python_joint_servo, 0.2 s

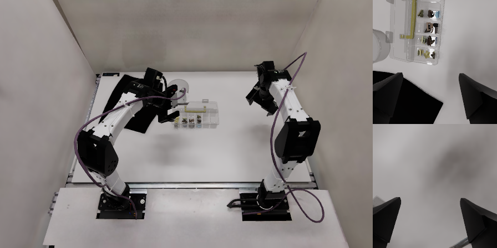R joints 2 106 100 -68 17 44, 388 -316 166, 29 -29 -91, -70 -71 1, 86. L joints -23 97 91 -52 30 58, 355 88 201, 23 -64 -74, -97 -8 -24, 85. Camera -183 23 954, 52 1 -85, 0 -100 -1
right.servo_j([0.043, 1.849, 1.750, -1.189, 0.303, 0.770])
right.gripper.move(0.086)
left.servo_j([-0.396, 1.695, 1.591, -0.910, 0.519, 1.014])
left.gripper.move(0.085)

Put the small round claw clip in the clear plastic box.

finish()
